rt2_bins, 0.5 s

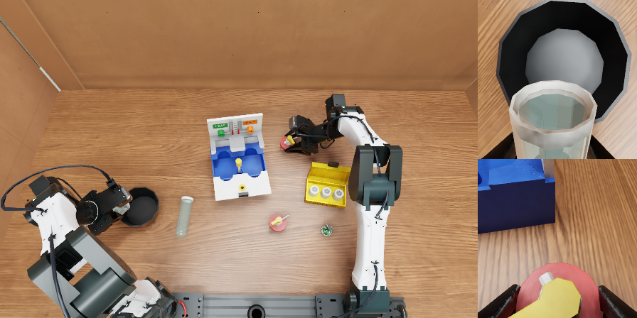R 500 -109 47, 5 80 -60, 100 -5 1, 52. L 237 404 102, 31 -24 -92, -78 -61 -10, 39. Camera -18 47 923, 46 1 -89, 1 -100 -1

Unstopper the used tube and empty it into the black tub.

0 128 128 128 128 129 128 148 130 130 126 130 127 128 178
